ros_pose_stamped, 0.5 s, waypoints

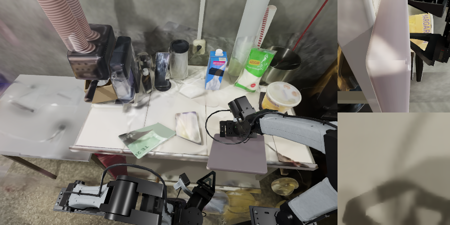R 329 -225 180, 39 1 -92, 3 -100 1, 98. L 120 -115 169, 87 -50 -6, 4 -5 100, 76. Camera -77 -1 868, 58 9 -81, 9 -99 -4
right_pose: {position: {x: 0.3287, y: -0.2245, z: 0.1801}, orientation: {x: 0.980, y: 0.017, z: 0.197, w: 0.001}}
right_gripper: {position: 0.0982}
left_pose: {position: {x: 0.1197, y: -0.1145, z: 0.1688}, orientation: {x: 0.633, y: 0.359, z: 0.350, w: 0.590}}
left_gripper: {position: 0.0761}

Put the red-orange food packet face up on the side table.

right_pose: {position: {x: 0.3423, y: -0.2245, z: 0.2468}, orientation: {x: 0.983, y: 0.025, z: 0.180, w: -0.003}}
left_pose: {position: {x: 0.1198, y: -0.1146, z: 0.1688}, orientation: {x: 0.632, y: 0.360, z: 0.349, w: 0.591}}
left_gripper: {position: 0.0748}
